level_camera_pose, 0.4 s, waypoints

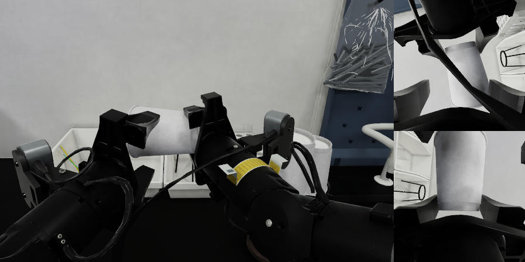R -1 185 373, -41 3 91, -10 -99 -2, 66. L -66 178 308, 36 -3 93, -15 99 9, 85. Camera 488, 1 44 90, 100 -2 0
R500546343459503591490401498066 L484544327536497593485599509085

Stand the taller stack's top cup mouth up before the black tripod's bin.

R501546341460500592500400501064 L487547328537501593500600498086
